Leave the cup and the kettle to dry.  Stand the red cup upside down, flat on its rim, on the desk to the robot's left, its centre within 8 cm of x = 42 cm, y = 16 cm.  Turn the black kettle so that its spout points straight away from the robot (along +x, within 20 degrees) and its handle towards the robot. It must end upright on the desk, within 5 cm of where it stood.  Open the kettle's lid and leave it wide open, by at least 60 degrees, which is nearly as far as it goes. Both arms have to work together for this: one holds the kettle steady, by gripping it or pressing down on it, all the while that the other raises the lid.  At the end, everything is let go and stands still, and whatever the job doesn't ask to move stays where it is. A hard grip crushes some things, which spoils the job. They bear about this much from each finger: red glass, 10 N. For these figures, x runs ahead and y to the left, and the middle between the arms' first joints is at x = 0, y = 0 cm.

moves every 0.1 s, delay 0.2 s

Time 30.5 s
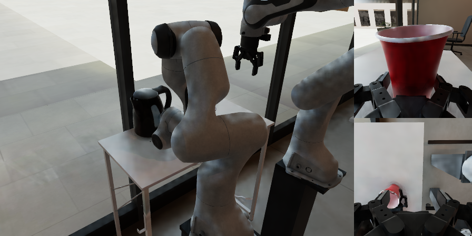C530 R573611543499600498561500421085e646528449 L535677548569516571572501430074e506554465

L502467497
L502465496497500499500
L502470495497500498500
L503476495497501498500
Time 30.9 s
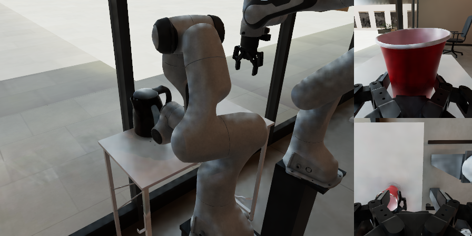C530 R573611543499600498561500421085e646528449 L535669549568516572572503431074e507549461

L503486495497501498500
L503494495497501498500
L503499496498501498500
L503501497498501498500
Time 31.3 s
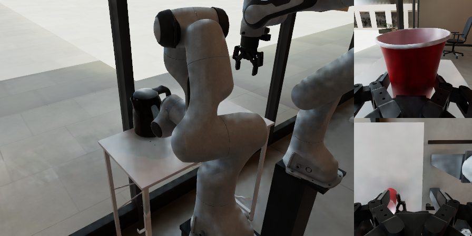C530 R573611543499600498561500421085e646528449 L535663549568516572573502431074e509544457

L503500498498501498500
L503500498498501498500
L503500498
L503500499
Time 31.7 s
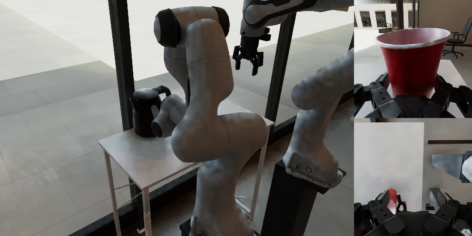C530 R573611543499600498561500421085e646528449 L535663548568516572573501431074e509544457

L502500499
hold
hold
hold
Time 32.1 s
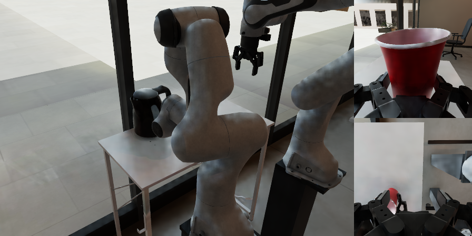C530 R573611543499600498561500421085e646528449 L536663548568516571572500431074e509544457

hold
hold
hold
L498499500
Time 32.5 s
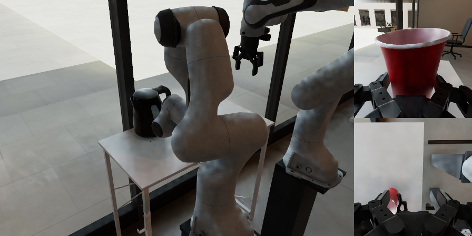C530 R573611543499600498561500421085e646528449 L536663548569516571572500431074e509544457

L498499501
L498499501
hold
hold
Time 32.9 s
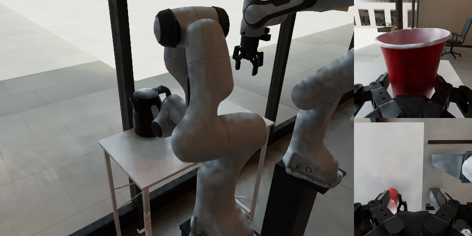C530 R573611543499600498561500421085e646528449 L536663548569516571572500431074e509544457

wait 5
L497500498
L494500495
L486499488
L480498482500501500500
L471496473
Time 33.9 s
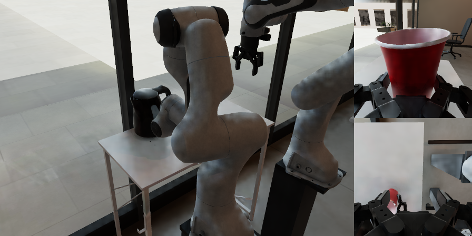C530 R573611543499600498561500421085e646528449 L534663547569517571572500430074e508544456

L466494467500500500500
L471493469
L472492468500500500500
L473491467
